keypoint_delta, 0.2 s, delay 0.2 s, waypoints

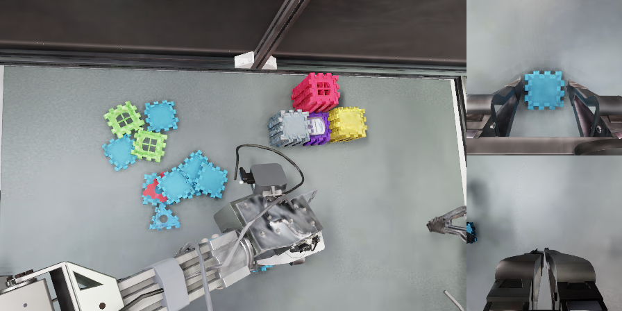R 448 608 10, -43 90 6, 90 43 7, 0. L 182 687 -37, 2 97 -25, -99 -1 -10, 54. Camera 713, 20 96 17, 98 -20 0

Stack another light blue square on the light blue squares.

R500501500500500500500499500 L497484503497500500506500501
